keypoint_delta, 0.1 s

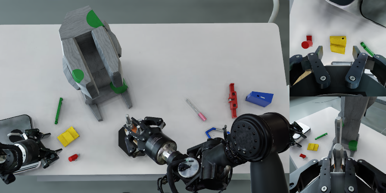R -41 948 184, -60 57 57, 69 -1 73, 29. L -317 1123 153, 39 87 31, -63 0 78, 66. Camera 1183, 0 96 28, 100 0 0

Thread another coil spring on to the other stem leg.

R500501501498500497504500503 L500500500497500503503500496
